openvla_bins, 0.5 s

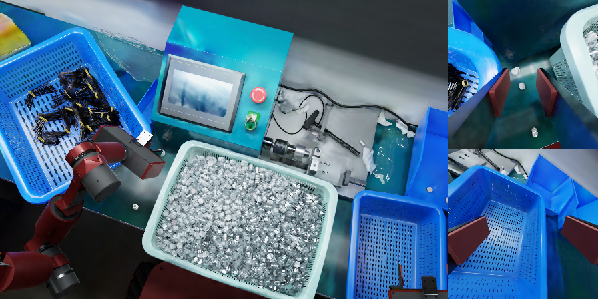R 449 275 890, 27 -46 84, 93 -11 -36, 92. L -191 1 1051, 31 -3 95, 79 56 -24, 33. Camera 1096, 0 -37 -93

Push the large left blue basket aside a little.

128 128 128 128 128 128 255 127 127 128 126 130 130 95
